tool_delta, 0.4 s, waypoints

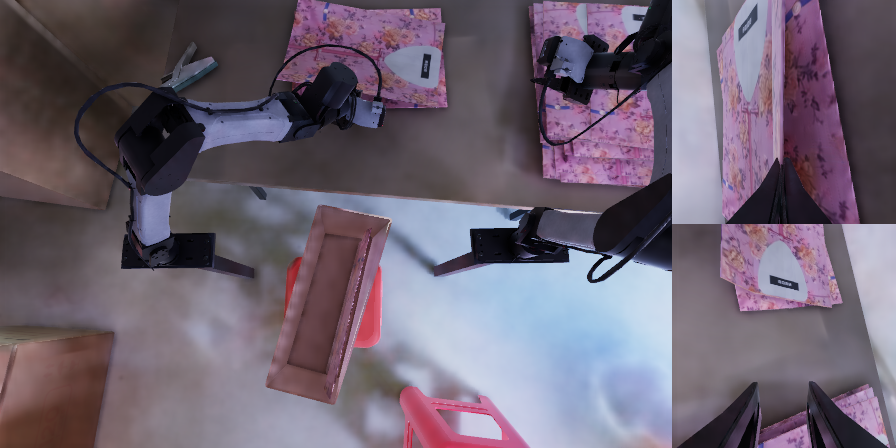R 373 645 427, -51 71 48, 22 -43 87, 32. L 29 774 467, 48 61 62, -14 76 -64, 2. Camera 849, -3 98 20, 100 3 0

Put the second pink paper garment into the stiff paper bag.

R500500500500500500501 L528419418492504502498
